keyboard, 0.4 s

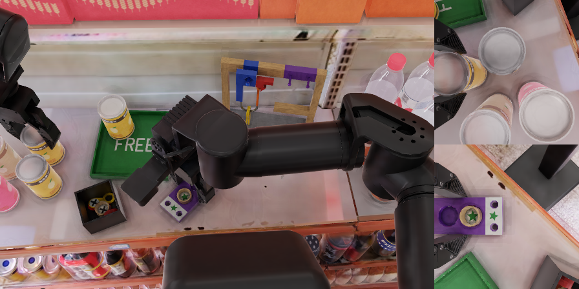R -83 841 362, 1 100 -1, -75 1 66, 56. L -405 782 456, 0 100 -1, -96 0 28, 60. Camera 852, -3 87 49, 100 4 0

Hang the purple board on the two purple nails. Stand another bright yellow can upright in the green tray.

R> d10 r39 w6 i7 e7 j10 x12 L> d24 r24 s3 e2 x15
